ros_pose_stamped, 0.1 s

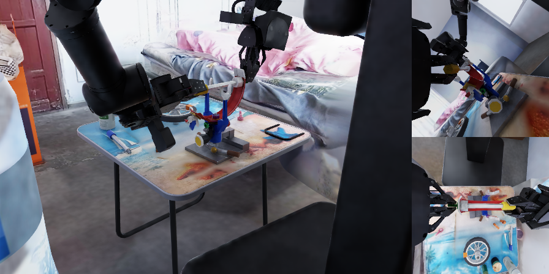R 338 -109 197, 1 24 -97, 100 -6 -1, 7. L 351 62 194, -6 -100 -1, 79 -4 -62, 24. Camera -349 657 461, 69 -61 -40, -66 -75 0
right_pose: {position: {x: 0.3380, y: -0.1091, z: 0.1975}, orientation: {x: -0.722, y: -0.681, z: -0.086, w: 0.086}}
right_gripper: {position: 0.0067}
left_pose: {position: {x: 0.3510, y: 0.0615, z: 0.1945}, orientation: {x: 0.331, y: 0.631, z: -0.640, w: 0.288}}
left_gripper: {position: 0.0237}

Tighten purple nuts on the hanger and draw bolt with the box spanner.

right_pose: {position: {x: 0.3381, y: -0.1093, z: 0.1974}, orientation: {x: -0.722, y: -0.681, z: -0.086, w: 0.086}}
right_gripper: {position: 0.0000}
left_pose: {position: {x: 0.3497, y: 0.0597, z: 0.1946}, orientation: {x: 0.372, y: 0.609, z: -0.618, w: 0.330}}
left_gripper: {position: 0.0000}
